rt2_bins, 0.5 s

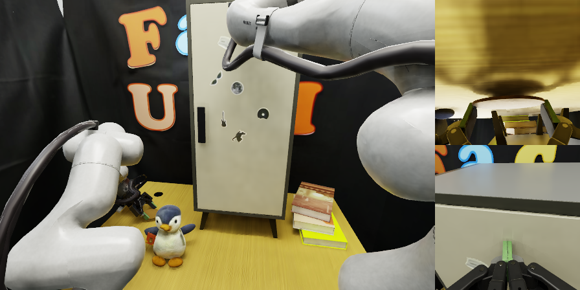R 501 27 877, 95 26 -17, 27 -96 0, 0. L 597 475 21, 2 -70 -72, 100 3 0, 87. Camera -321 -27 704, 94 16 -30, 17 -99 0

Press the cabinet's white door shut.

0 131 128 129 128 128 128 255 125 80 128 129 128 102 45
